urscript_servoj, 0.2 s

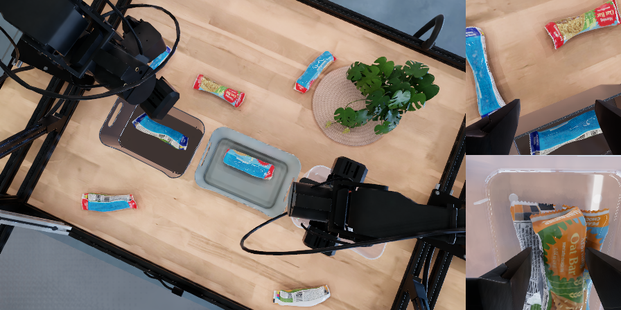R joints 16 100 61 -54 0 15, -74 -187 41, 1 -5 -100, 100 0 1, 40. L joints -9 66 48 -58 -14 -77, 1 236 120, 20 -26 -95, -37 -91 17, 58. Camera -120 17 697, 9 4 -99, 41 -91 0
servoj([0.2761, 1.7416, 1.0636, -0.9374, 0.0007, 0.2587]) # right
rq_move(127) # right
servoj([-0.1579, 1.1478, 0.8300, -1.0144, -0.2421, -1.3520]) # left
rq_move(69) # left

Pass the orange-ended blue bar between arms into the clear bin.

servoj([0.2761, 1.7417, 1.0644, -0.9380, 0.0006, 0.2587]) # right
rq_move(126) # right
servoj([-0.0040, 1.1444, 0.8321, -1.0797, -0.1482, -1.2824]) # left
